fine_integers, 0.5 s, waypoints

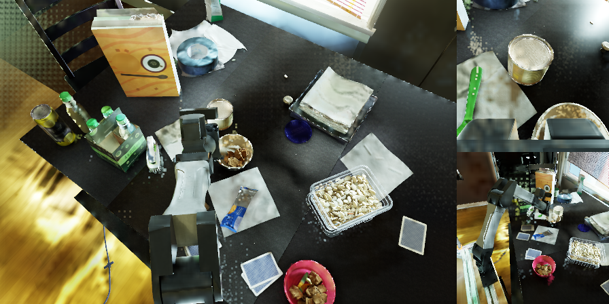R 538 181 63, 76 5 -65, 23 -96 19, 4. Camera 148 1 805, 46 17 -87, 31 -95 -1
53767,18083,6277,27529,4449,12759,350

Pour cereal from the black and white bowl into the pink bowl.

53819,17648,6253,27364,4359,12623,0
